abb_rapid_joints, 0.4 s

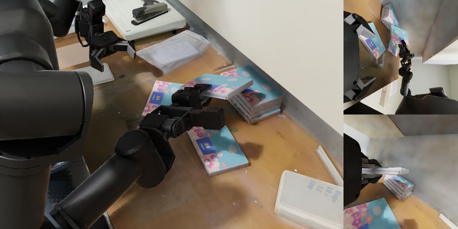R joints 15 -1 20 -120 -67 15 -16, 435 4 129, 87 46 -16, 3 -38 -92, 18. L joints 48 77 8 -110 47 -28 -48, 277 227 130, 17 -95 -26, -98 -18 0, 106. Camera 13 -600 727, 34 65 -68, 89 -46 0
T_ROB_R: MoveAbsJ [15.3,-1.4,19.8,-120.2,-66.8,15.4,-16.2], vmax, fine, tool0;
T_ROB_R: g_MoveTo 17.7;
T_ROB_L: MoveAbsJ [47.7,77.4,7.7,-110.4,47.4,-28.0,-48.3], vmax, fine, tool0;
T_ROB_L: g_MoveTo 106.4;

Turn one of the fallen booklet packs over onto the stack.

T_ROB_R: MoveAbsJ [-1.9,-0.2,43.2,-98.1,-84.7,-31.9,-13.5], vmax, fine, tool0;
T_ROB_R: g_MoveTo 0.0;
T_ROB_L: MoveAbsJ [47.6,77.5,7.6,-110.4,47.4,-28.0,-48.3], vmax, fine, tool0;
